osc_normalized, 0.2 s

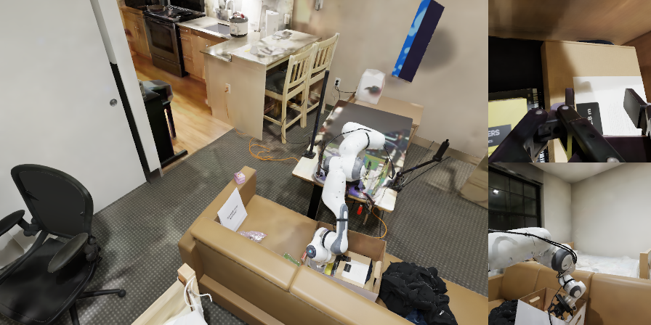R 517 144 138, -57 53 -63, 17 83 54, 54. Camera 1578 46 1680, -65 -36 -66, -48 87 0

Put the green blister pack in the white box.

[0.002, -0.004, 0.018, 0.000, 0.000, 0.000, -0.23]
